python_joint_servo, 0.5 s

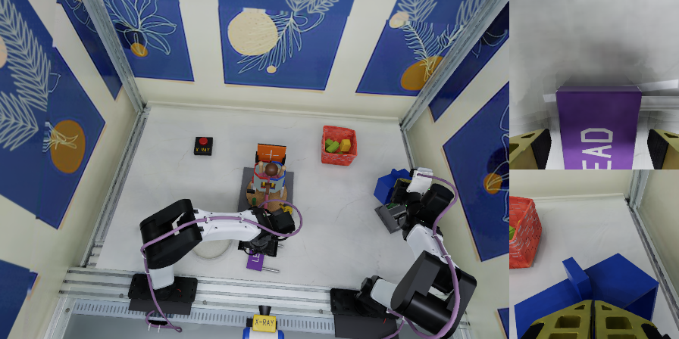R joints -28 73 31 16 -20 -10, 362 -434 149, 90 -10 -43, -11 -99 1, 0. L joints -64 104 62 -45 -3 -57, 146 25 16, 7 -1 -100, -12 -99 0, 66. Camera -119 40 946, 52 2 -85, 7 -100 2
right.servo_j([-0.487, 1.281, 0.548, 0.274, -0.353, -0.176])
right.gripper.move(0.000)
left.servo_j([-1.120, 1.810, 1.077, -0.793, -0.057, -0.994])
left.gripper.move(0.066)

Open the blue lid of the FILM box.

right.servo_j([-0.408, 1.376, 0.572, 0.373, -0.249, -0.122])
left.servo_j([-1.119, 1.810, 1.077, -0.793, -0.054, -0.993])
left.gripper.move(0.067)
